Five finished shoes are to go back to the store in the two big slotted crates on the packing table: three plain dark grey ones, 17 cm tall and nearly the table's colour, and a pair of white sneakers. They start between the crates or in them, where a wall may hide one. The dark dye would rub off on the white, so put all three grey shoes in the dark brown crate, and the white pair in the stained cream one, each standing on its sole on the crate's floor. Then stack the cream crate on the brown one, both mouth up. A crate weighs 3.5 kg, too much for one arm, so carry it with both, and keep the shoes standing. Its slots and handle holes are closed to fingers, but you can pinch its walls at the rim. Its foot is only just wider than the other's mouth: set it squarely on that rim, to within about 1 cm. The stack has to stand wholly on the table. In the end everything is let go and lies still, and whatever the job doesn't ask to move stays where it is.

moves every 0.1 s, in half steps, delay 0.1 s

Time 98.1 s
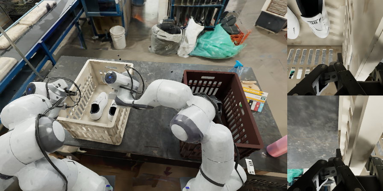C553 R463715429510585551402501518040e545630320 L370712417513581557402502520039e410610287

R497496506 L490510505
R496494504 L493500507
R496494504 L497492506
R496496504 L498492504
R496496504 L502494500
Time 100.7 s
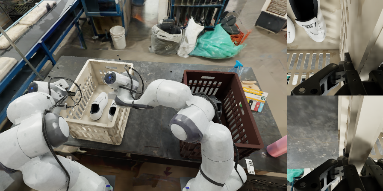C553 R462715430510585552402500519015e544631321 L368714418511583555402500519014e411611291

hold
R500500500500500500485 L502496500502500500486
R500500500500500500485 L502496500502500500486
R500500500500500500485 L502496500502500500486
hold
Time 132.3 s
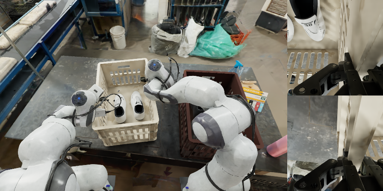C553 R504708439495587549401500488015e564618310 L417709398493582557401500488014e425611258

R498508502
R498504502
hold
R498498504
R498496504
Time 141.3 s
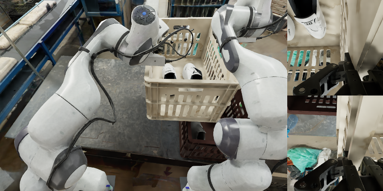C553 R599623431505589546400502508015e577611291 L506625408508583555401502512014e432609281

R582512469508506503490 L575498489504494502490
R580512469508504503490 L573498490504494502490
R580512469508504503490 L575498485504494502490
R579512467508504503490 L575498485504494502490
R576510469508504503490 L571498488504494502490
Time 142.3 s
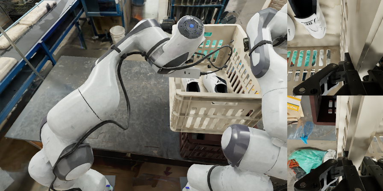C553 R630625413505589546400501508015e580609281 L537627391508583555401501513014e439612290

R574510473506504501490 L570498492506494501490
R572510476506506501490 L568498492506494501490
R566512478506506503490 L560496497506494503490
R561510483506504503490 L556496499506494503490
R555510487504504504490 L550496502506494503490
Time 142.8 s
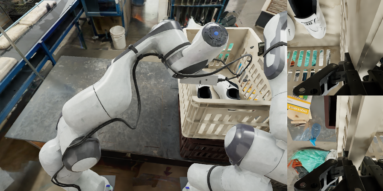C553 R644626406505588547400502508015e581609279 L551628384509583554401502513014e446615296

R547508492504504504490 L543496506506492501490
R534508499504504502490 L529496514506492501490
R527508506504504504490 L524496518508492501490
R521508512 L518496523508492503490
R517508515 L514496523510490503490
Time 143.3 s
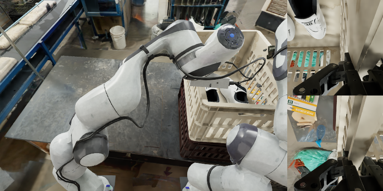C553 R653627401506588547400502509015e582609279 L560629380509584553401502514014e453618300

R517508517 L514498523510490503490
R519506516 L516500523510490501490
R519506516 L516500523510492501490
R517504517 L516498525510492501490
R516502519 L514498525510492501490
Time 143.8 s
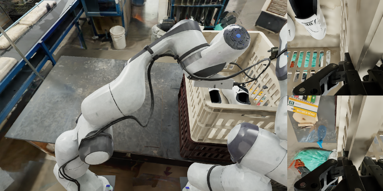C553 R656628400505588548400501509015e583609279 L563629379509585553401501514014e456621302

R512500521 L510496525512490501490
R506500524 L504496526512490501490
R502498524 L502496528512490501490
R500498524 L498494528512492503490
R500498524 L498494528512492503490
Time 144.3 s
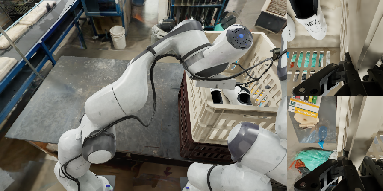C553 R658628399505588548400501509015e583609279 L564630379509585552401502514014e458622303

R500498524 L498494528512492503490
R500498524 L500496526512492501490
R502498518 L500498522510494501490
R501498512 L499498516508496501490
R500496504 L499496508
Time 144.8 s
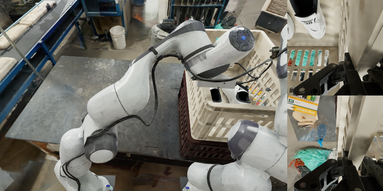C553 R658629402505587549400500509015e584610281 L564629382506583555401501511014e460623304

R500496498 L498496504
R499496494 L498496500
R499498494 L498496498
R499500494 L498496498
R497500494 L498498498
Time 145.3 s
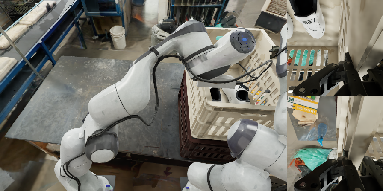C553 R658628403505587549400500509015e584610282 L564629383506582557400500510014e460623304

R497502494 L496498498
R497502494 L496498498
R497502494 L496498498
R497502494 L496498498
R497502494 L496498498
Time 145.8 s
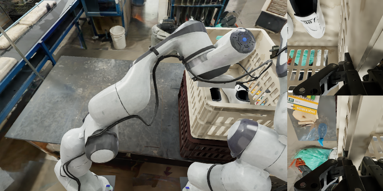C553 R658628403505587549401500510015e584610282 L565629383506582557401500510014e460623304

R497506492 L496504496
R497510492 L495508494
R495518490 L495514494
R495522490 L493518493
R493522493 L493518493
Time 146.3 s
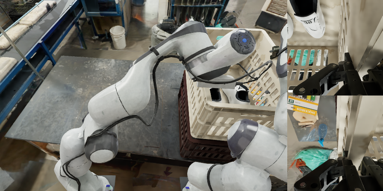C553 R658629403505587549401499511015e584610282 L565630382506582557401500511014e460623304

R494522495502498498490 L493520491
R492520495 L493522491
R492516495 L493520491
R492514495 L493518491498498498490
R492512497504496498490 L493516491
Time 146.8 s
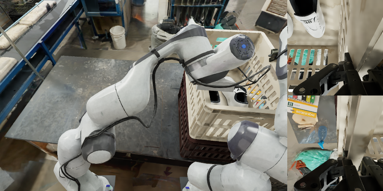C553 R658632402504587549401498512015e583609280 L565632382505581559401499511014e458622303

R492508497 L493512491
R492504499 L493510493
R492502499 L493508493
R492500501504496498490 L494506495
R492500501504496498490 L494506495
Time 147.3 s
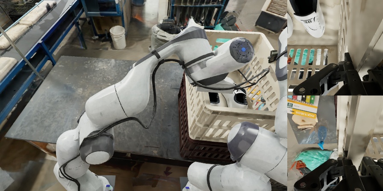C553 R658633401504587549401498512015e583609279 L564633381505581559401499511014e457621302

R494500501 L494504497
R494500503 L496500498
R496500502 L496498500
R498500504
hold
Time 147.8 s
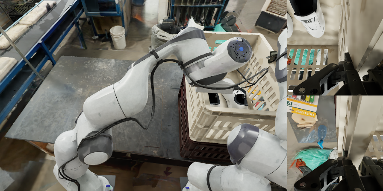C553 R657633401504586550401498511015e582609278 L564634381506582558401500510014e456620302

hold
hold
hold
hold
hold
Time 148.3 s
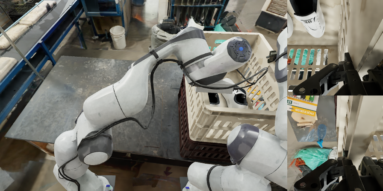C553 R657633401504586550401499510015e582609278 L564634381506582558400500510014e455620302

R500502502 L500500504
R502504504 L501502506
R503506506 L503504508
R503508508 L503508508
R505510508 L505510508
R505510508 L505512508
R505512508 L506514505
R507510507 L506514505
R507510507 L506514503
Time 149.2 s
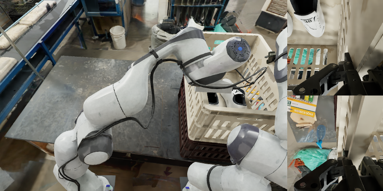C553 R657635402504586550401499510015e582609278 L563635382505582557400500509014e455620302

R505510506 L506514503
R505508506 L506514501
R505508506 L504514502
R502508504 L504514500
R502508502 L504514498
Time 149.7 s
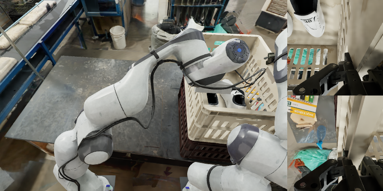C553 R657636402504586550401499510015e582609278 L564636382505582557400500510014e455620302

R502508500 L504514496
R502510500 L503514494
R500510498 L501512494
R500512498 L501512494
R500512498 L499512494
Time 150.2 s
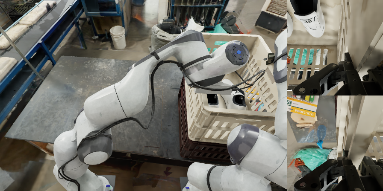C553 R658637402504586550400499510015e582609278 L564637382505581558400500509014e455620302

R500510498 L499510494
R498510498 L499508494
R498510498 L499508494
R498508498 L499508494
R498508498 L499506494
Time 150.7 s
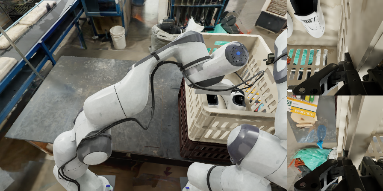C553 R658637402504586550400499510015e582609277 L564638382506581558400500510014e455620302

R498506500 L499504494
R500506500 L499504494
R500506500 L501504494
R500506500 L502502496
R500506500 L502502496
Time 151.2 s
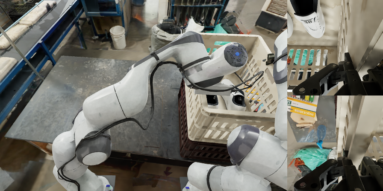C553 R658637402504586551400499510015e582609277 L564638382506581558400500510014e454619301

R500506500 L502502496
R500506500 L502502496
R500506500 L502502496
R500506500 L502502496
R500506500 L502502496
R500506500498502500540 L502502496500502502540
R500506500498502500540 L502502496500502502540
R500506500498502500540 L502502496500502502540
R497516494494498501540 L498522500499500506540
R497526494492498501534 L499552512495498508530
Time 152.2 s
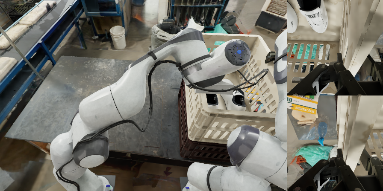C553 R658635402506585553401499511042e582609277 L564631380509579560401503511046e453618300

R498530496492498501522 L504564518493498509516
R500526496492498501510 L506556518493500507500
R500520496494498501500 L505534516
R504512498 L505510510
R506506499 L502492504
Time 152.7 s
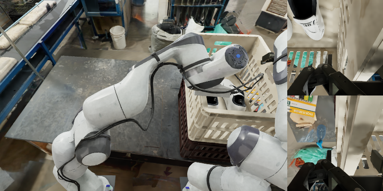C553 R657637402504586551401498511070e582609276 L564640381505582557401498510069e454619301

R506502499 L502482500
R506500499 L502482498
R506500499 L502488496
R506498499 L502494496
R505476488 L500470472
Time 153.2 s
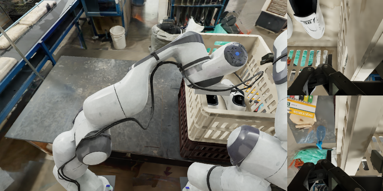C553 R657638402504586550401498511070e582609277 L564638382506582558401500510069e454619301

R504454478 L498444450
R501434466 L482420435
R502422458 L468408431
R500420454 L438412451
R500420452 L415424471
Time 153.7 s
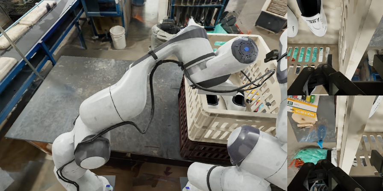C553 R657630398504587550400499510070e582609277 L563627374507581558401500511069e454619298

R499442462 L429456486
R498464474 L447484495
R499484484 L468508497496496504500
R497494488 L484524495494496505500
R497498488 L487526493494498505500
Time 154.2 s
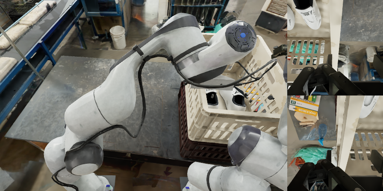C553 R657622394505586550400500510070e582609276 L555617372507580560401501511069e450616294

R499496488 L488522495494498503500
R497496490 L488514495
R497496490 L488506497
R495496492 L490498497
R495498494 L494496497
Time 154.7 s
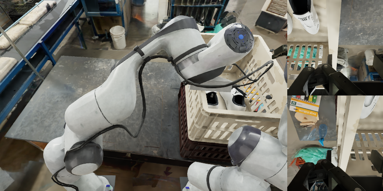C553 R657622394505586550400500510070e582609276 L554620372506582557401499511069e449615294

R496502498 L498496496
R496504500
R498506500 L504500502
R498506500 L504502504
L506502503
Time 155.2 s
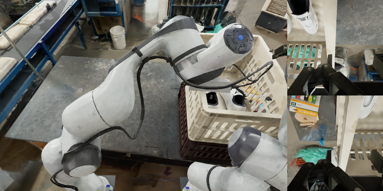C553 R657621393504586550401499511070e582609275 L552619371505582558401499510069e448615293

L506500503
L506500501
R500498504 L506500501
R500498504 L506500501
R500498504 L504500502
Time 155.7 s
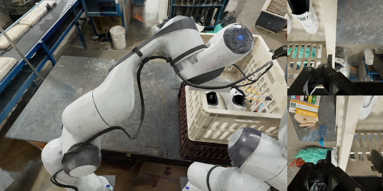C553 R657622392504587550401499511070e581609275 L552619371505581558401499510069e448615293

R500498504 L504502502
R500498504 L504502502
R500498504 L504502502
L504502502
L504502502
L504502502
hold
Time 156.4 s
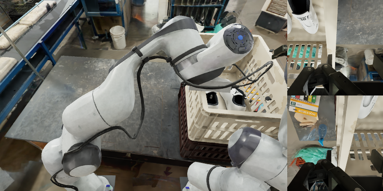C553 R657622393504586550401499510070e581609275 L553620371506581558401499511069e449615293

hold
hold
hold
hold
hold
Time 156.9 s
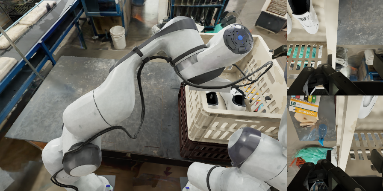C553 R657622393505586550401499511070e581609275 L553620371506582558401499511069e449615293

done
